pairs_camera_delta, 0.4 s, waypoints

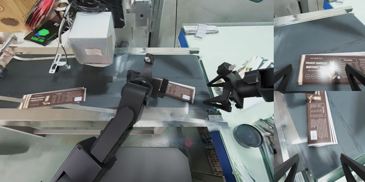R 259 8 438, -54 17 83, 43 -79 44, 78. L 53 -48 486, 33 -35 88, 93 28 -23, 99. Base. Camera 445, 0 -50 -86

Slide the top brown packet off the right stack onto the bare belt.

R: position x=+3 y=-1 z=+11 rotation rx=-1.0 ry=-0.9 rz=-4.1 grip=+1 | L: position x=+1 y=-1 z=+6 rotation rx=+0.8 ry=+0.0 rz=+0.1 | base forward=+0 left=+0 turn_left=+0.0
